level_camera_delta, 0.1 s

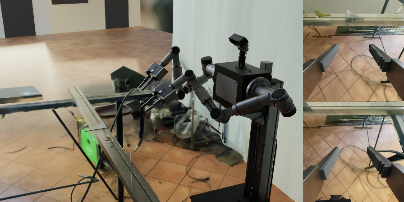R -59 661 2056, -67 69 -27, -36 1 93, 48. L -33 692 1784, -79 54 -30, -36 0 93, 56. Base. Head -8 36. Camera 1840, 0 34 94, 100 0 0

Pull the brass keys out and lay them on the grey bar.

R500500500500500500498 L500500500500500500498 B505503500 E501499
